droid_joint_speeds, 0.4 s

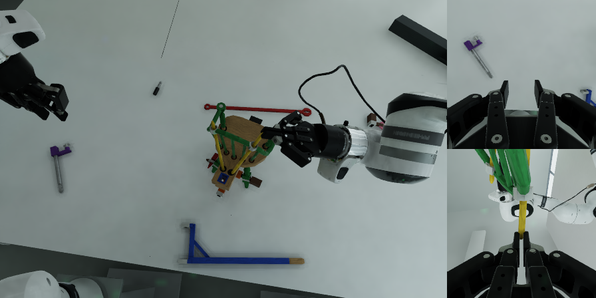R joints 15 3 -6 -138 101 74 40, 402 -51 331, -17 93 31, -98 -19 3, 7. L joints 26 -34 -22 -130 -12 99 11, 392 417 312, 0 0 -100, 5 -100 0, 40. Camera 140 8 756, 45 5 -89, 14 -99 1

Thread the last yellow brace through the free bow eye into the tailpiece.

[0.01, 0.02, 0.01, -0.01, 0.00, 0.02, -0.11, 1.00, 0.00, 0.00, 0.00, 0.00, 0.00, 0.00, 0.00, 0.55]
